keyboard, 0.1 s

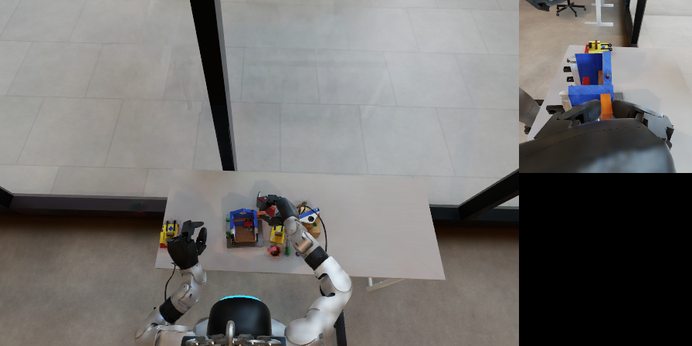R 24 972 343, -87 49 -2, -3 0 100, 10, tips -19 81 126, -19 96 121, -51 43 53. L -156 892 273, 44 30 84, -34 -82 47, 15, tips 19 70 124, 14 86 122, 47 33 51. Camera 1110, 1 89 45, 100 -2 0

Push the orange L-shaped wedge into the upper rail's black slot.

R> r7 w2 i1 j1 x10 L> z6
